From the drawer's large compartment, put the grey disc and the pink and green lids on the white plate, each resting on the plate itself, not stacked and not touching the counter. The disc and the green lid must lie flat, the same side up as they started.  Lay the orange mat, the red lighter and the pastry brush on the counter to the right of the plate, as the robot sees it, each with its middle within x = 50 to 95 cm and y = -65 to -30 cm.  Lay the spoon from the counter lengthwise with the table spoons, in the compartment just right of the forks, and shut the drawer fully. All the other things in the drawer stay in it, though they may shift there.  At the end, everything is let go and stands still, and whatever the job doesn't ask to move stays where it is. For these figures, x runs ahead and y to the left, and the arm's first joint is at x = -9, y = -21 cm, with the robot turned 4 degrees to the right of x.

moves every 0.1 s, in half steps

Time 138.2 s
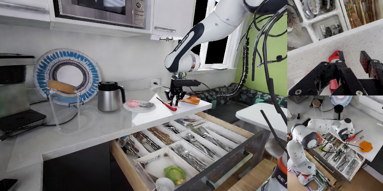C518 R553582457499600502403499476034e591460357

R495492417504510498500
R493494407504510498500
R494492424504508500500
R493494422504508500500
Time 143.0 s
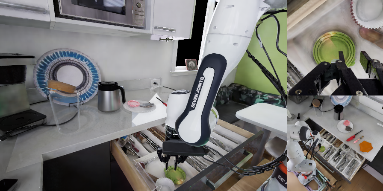C518 R537624371500600500400500502034e579460341

R497504503
R497502503
R499502503
hold
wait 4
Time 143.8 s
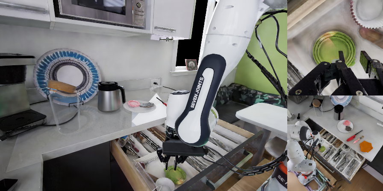C518 R537624371500600500400500502034e579460342

hold
R490518508
R487532514
R484538518
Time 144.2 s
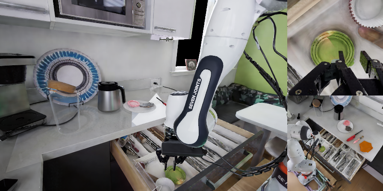C518 R536626372500600500400500502034e577462343

R487544516
R490542513
R492536508
R495526504
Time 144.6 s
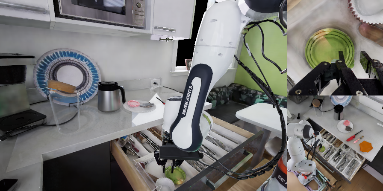C518 R535631374500600500400500502034e573466346

R496520502
R496518502
R498518501
R498520501
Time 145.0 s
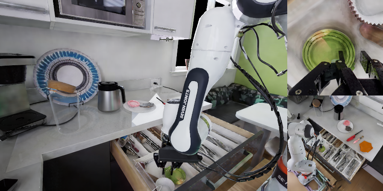C518 R534634374500600500400500502034e570468348

R500516500
R500512500
R498506501
hold
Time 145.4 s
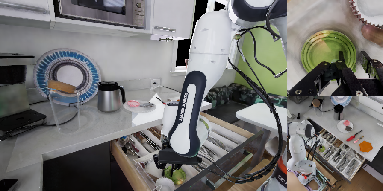C518 R534636374500600500400500502034e569470349

hold
hold
hold
R502500499498500501466
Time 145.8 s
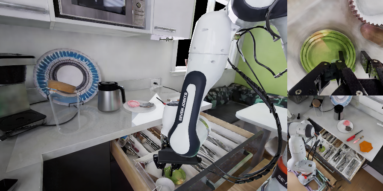C518 R534636374500600500400500502032e569470349

R502500499498500501466
R502500499500500500469
R495500498500500500479
R498502496499500498485
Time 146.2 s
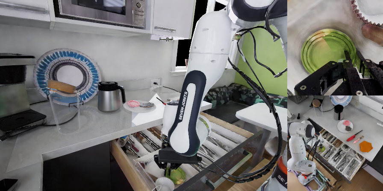C518 R534636375500600500400500502015e569470350

R498500496499500498485
R498500496499500498485
R498500496
R498500496
R498500496
R498500496
R498502496
R500502496
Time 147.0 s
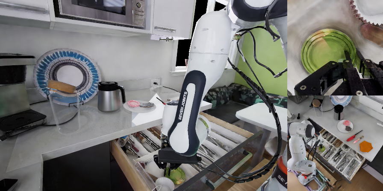C518 R534636375500600500400500502015e569470350

R503500497
R503500497
R503500497
R503500497
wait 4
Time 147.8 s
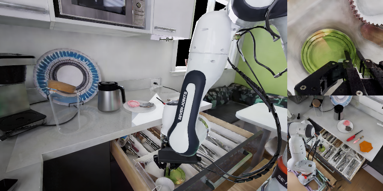C518 R534636374500600500400500501015e569470350

hold
hold
hold
hold
hold
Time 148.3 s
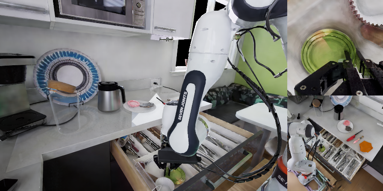C518 R534636374500600500400500502015e569470349

hold
hold
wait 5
R503486503
R504472509
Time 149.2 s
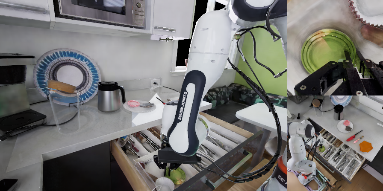C518 R534635374501600499400501502015e570469349

R499436522
R490402537
R480364550502500506490
R475340554503500507490
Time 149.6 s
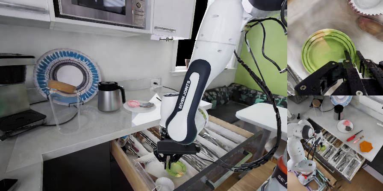C518 R534626378503600498400503502015e576463345

R473328559503500507490
R470328563503498507490
R465334571501482508490
R460340580499468509490
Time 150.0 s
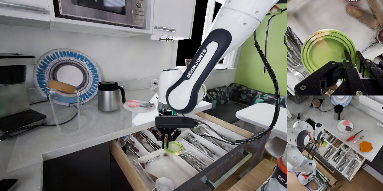C518 R530603384502600497400502499015e593454340

R454352591498456510490
R451360605498448510490
R452388612499450509490
R451412614499454509490
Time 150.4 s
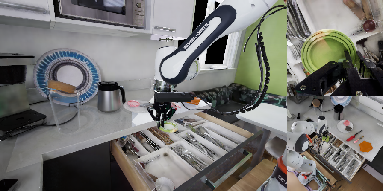C518 R525586393500600495402499479015e601451338

R448434609499458507490
R444456610499460507490
R440472614497458508490
R441484612499462507490
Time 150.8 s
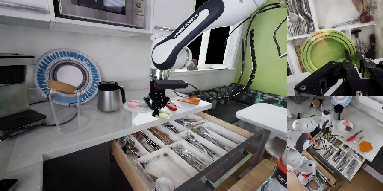C518 R519576404499600493408496460015e599452340

R441494616499462507490
R438500620498464505490
R435502623499462507490
R447504601499472507490
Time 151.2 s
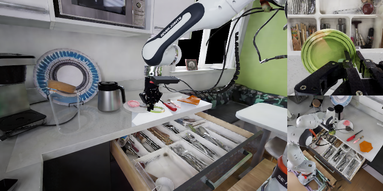C518 R513575418500600490417494444015e589457347

R446508603499472507490
R444508604499470507490
R437506613497466508490
R446506599499474507490
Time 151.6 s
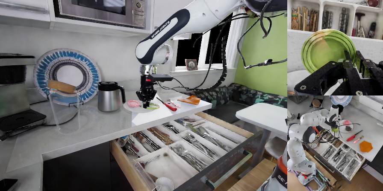C518 R507575428501599488426492434015e581463353

R444510604499472507490
R441514607498468510490
R437514613498464510490
R436520620496462510490
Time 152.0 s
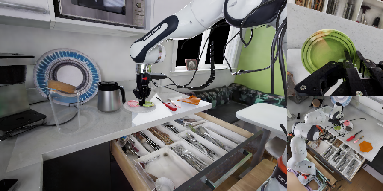C518 R502575438502599486436491424015e575470360

R438526620496462510490
R447526601498472510490
R455540584499482509490
R463548568499490509490
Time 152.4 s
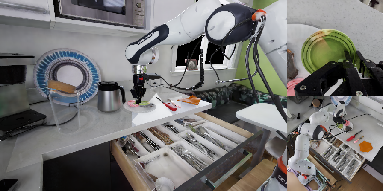C518 R497579447503599485445489417015e570480368

R469550556500492511490
R475542549500494511490
R482536545502496510490
R485530541502496510490
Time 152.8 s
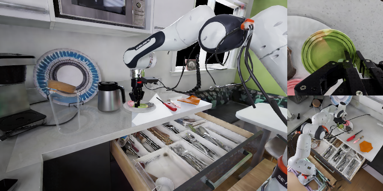C518 R495584449504599484447488416015e567485371

R486528539502498510490
R488524538503498512490
R488524538503498512490
R488524538503498512490
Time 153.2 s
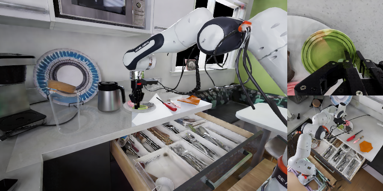C518 R495587449504598483447488416015e566487372

R487528540505498511490
R487526540505498513490
R487522540505498513490
R486518539505498513490
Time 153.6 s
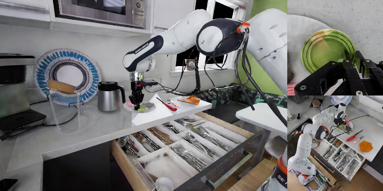C518 R495589449504598483447488416015e566488372

R488514538503498512490
R488512538503498512490
R488510538503498512490
R488510538503498512490
R488510538503498512490
R487510536503498512490
R489510535503498512490
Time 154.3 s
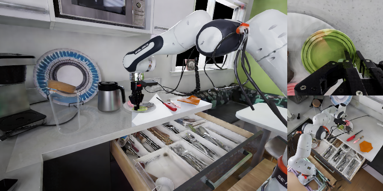C518 R494589450504599483447488416015e566488372

R490510533505498511490
R490510528504498509490
R489508524504498509490
R490508524503498507490
